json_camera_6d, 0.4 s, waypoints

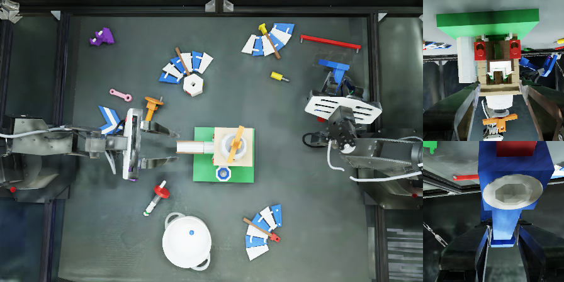R 295 -151 606, 15 -78 61, -98 -20 -2, 20. L -84 14 595, 88 7 47, 3 -100 8, 43. Camera 694, -2 -9 -100
{"right": {"position": [0.295, -0.151, 0.606], "rotation": [-0.134, 0.596, 0.791, -0.980, -0.199, -0.017], "gripper": 0.020}, "left": {"position": [-0.084, 0.014, 0.595], "rotation": [-0.470, 0.058, 0.881, 0.034, -0.996, 0.083], "gripper": 0.043}}

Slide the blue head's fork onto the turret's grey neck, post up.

{"right": {"position": [0.262, -0.119, 0.599], "rotation": [-0.558, 0.606, 0.568, -0.829, -0.367, -0.422], "gripper": 0.000}, "left": {"position": [-0.084, 0.014, 0.595], "rotation": [-0.469, 0.057, 0.881, 0.034, -0.996, 0.083], "gripper": 0.044}}
